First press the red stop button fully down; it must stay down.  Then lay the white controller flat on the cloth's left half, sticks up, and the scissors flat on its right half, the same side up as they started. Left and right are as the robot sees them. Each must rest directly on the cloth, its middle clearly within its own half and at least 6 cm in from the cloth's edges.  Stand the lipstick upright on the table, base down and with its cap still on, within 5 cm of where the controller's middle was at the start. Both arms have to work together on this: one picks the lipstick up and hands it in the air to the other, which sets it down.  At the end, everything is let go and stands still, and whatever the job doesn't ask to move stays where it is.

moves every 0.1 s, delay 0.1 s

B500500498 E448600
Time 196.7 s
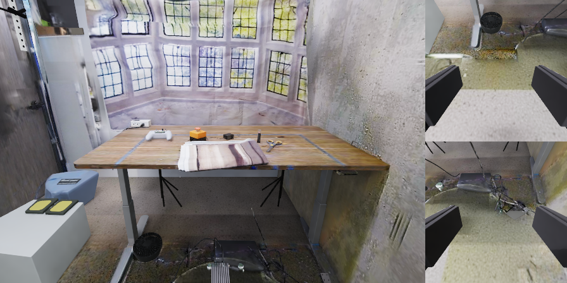C519 R599697390499566576600503499072e606660258 L394711373499566575600502500072e391663240 E499521

L496499502 E448600
L496499501 E482554
L497499500 E499512
L497500500
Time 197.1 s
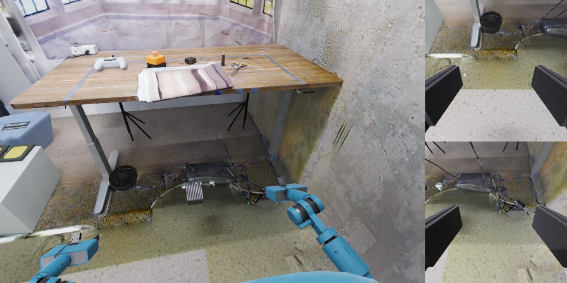C539 R571693402486566574599503516072e600656273 L372707351486566574598501517072e392659219 E490539

L497500501
B503504500
B507507500
B510511500
B512513500
B512514500
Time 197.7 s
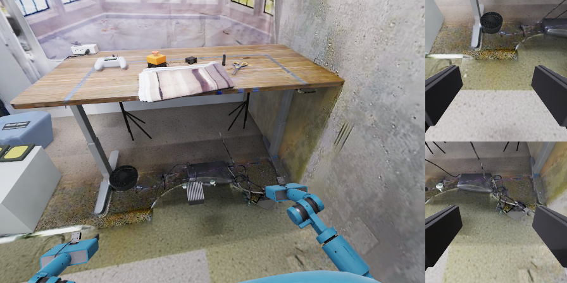C539 R570690402484565574598503518072e601653274 L371704347485566574598502519072e393657216 E490539

B512515500
B512515500
B512515500
B513514500
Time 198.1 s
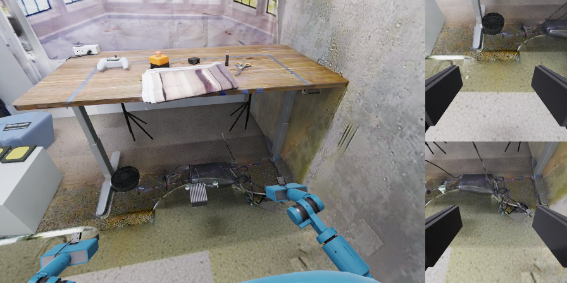C539 R567689399485565574598503518072e599652270 L369703344485566574598502519072e391655212 E490539

B513514500
B513514500
B512514500
B512514500
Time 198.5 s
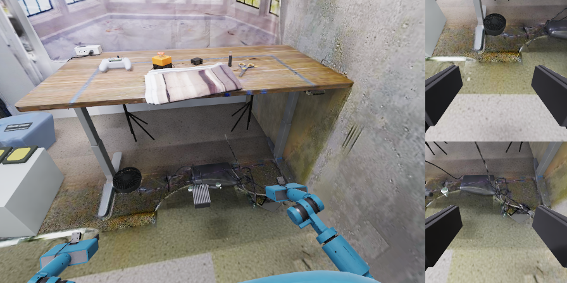C539 R570694403484565574598503518072e602657275 L372708348485566574598502519072e394660217 E490539

B512514500
B512514500
B513514500
B513514500
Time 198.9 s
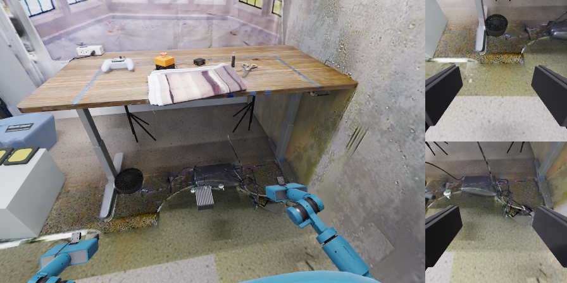C539 R571692403484565574598503518072e603655275 L373706347484566574598502519072e395658216 E490539

B513515500
B512515500
B512515500
B512514500
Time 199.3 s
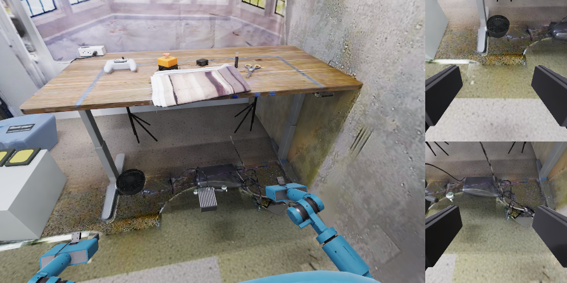C539 R572692403484565574598503518072e604655275 L374706348485566574598502519072e396658217 E490539

B512514500
B513514500
B512514500
B513514500
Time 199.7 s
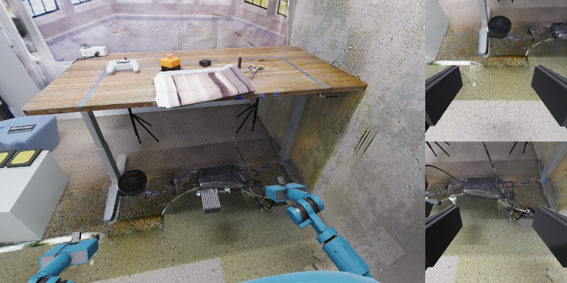C539 R569693404485565574598503518072e600656275 L371707349485566574598502519072e392659218 E490539

B512514500
B512514500
B512514500
B513515500
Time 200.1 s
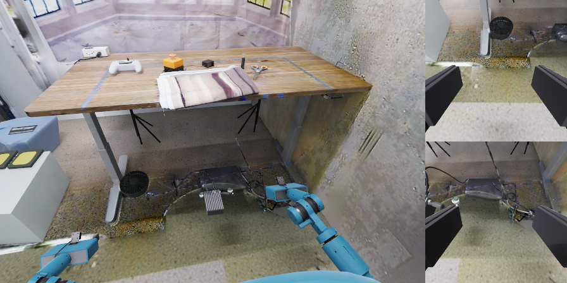C539 R569695401486565574599503516072e598658273 L370709350486566574598502517072e389661218 E490539

B509511500
B506507500
hold
hold
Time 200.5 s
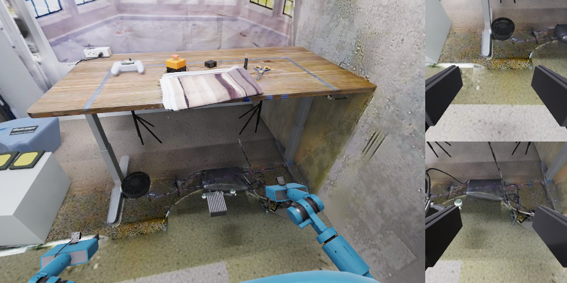C538 R570691404484565574598503518072e602654275 L372705348485566574598502519072e394658217 E490539

hold
R504498502e502500500
R514494506502502500500e508499501
R529487511505505501500e518498500
R544480515507507501500e526497500
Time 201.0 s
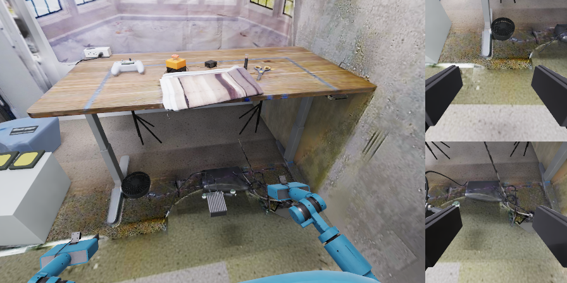C538 R573690405485565575598503517072e603654276 L372705348485566574598502519072e394658217 E490539

R557472519509508500500e534494501
R566463521512508500500e541491501
R574452521514509501500e548487500
R579441519515508501500e553483500
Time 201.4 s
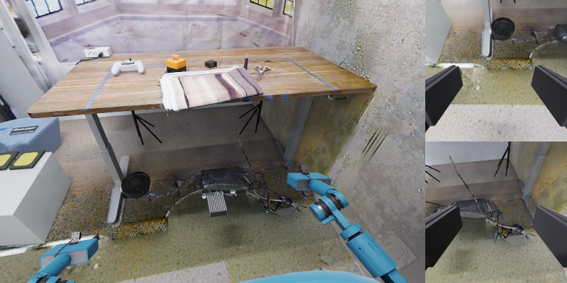C538 R600675414494550586600504504072e621651276 L372705348485566574598502519072e394658217 E490539

R582429517517507501500e558477498
R579418513518505501500e560471496
R574406507519502500500e562465494
R565397500520499500500e562458491
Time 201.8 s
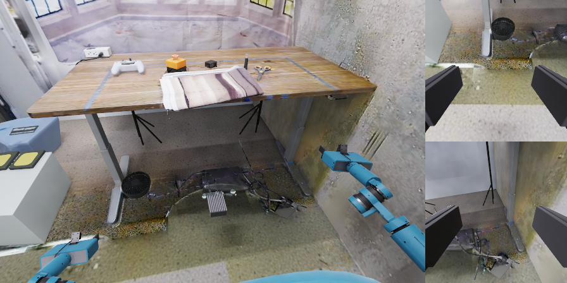C538 R633642421501525597600508497072e645640275 L372705348485566574598502519072e394658217 E490539

R553391493519496499500e561451489
R539388486517493499500e558444487
R523387479515490498500e554437485
R508390473513487496500e549431483
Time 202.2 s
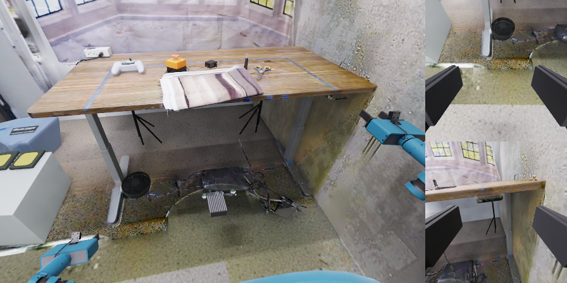C538 R652594418492497600599510509072e671618270 L372705348485566574598502519072e394658217 E490539

R492396468510485494500e543426481
R479408463505484493500e535422480
R467419459501482492500e528418478
R458433457497482491500e519417478
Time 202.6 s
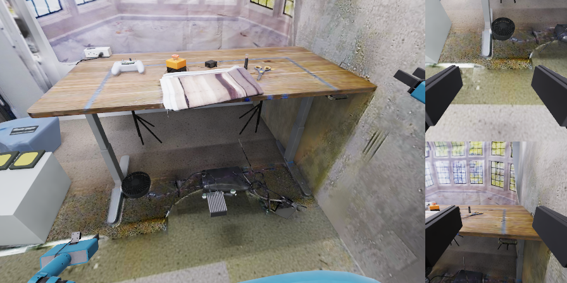C539 R648555405470486595595502530072e687591263 L372705348485566574598502519072e394658217 E490539

R452448456493483490500e510419478
R450462455490485489500e502420478
R452474455488488488500e495423477
R452491458484489487500e487424479
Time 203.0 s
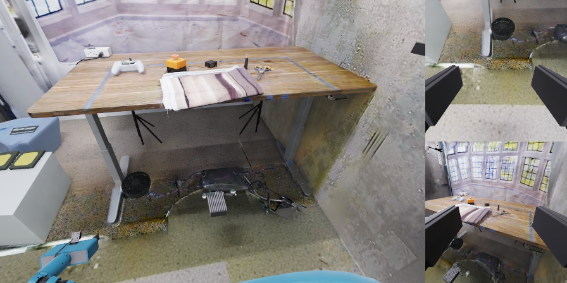C539 R625530383443504582582495557072e691552252 L372705348485566574598502519072e394658217 E490539

R460497458484492486500e483430478
R464504460484495487500e479438481
R470509462483498487500e476444482
R476512465484500487500e474449484
